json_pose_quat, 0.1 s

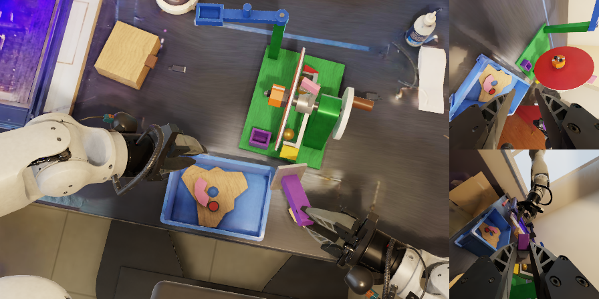R 233 -106 175, 34 94 -9, 46 -8 88, 18. L 304 89 144, 27 -68 -68, 52 -49 70, 41. Camera 107 1 1068, 23 4 -97, 18 -98 0
{"right": {"position": [0.233, -0.106, 0.175], "rotation": [0.045, -0.295, -0.676, -0.674], "gripper": 0.018}, "left": {"position": [0.304, 0.089, 0.144], "rotation": [0.401, 0.863, 0.306, 0.013], "gripper": 0.041}}

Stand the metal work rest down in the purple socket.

{"right": {"position": [0.231, -0.090, 0.167], "rotation": [0.023, -0.253, -0.652, -0.715], "gripper": 0.000}, "left": {"position": [0.290, 0.075, 0.150], "rotation": [0.450, 0.852, 0.267, -0.007], "gripper": 0.042}}
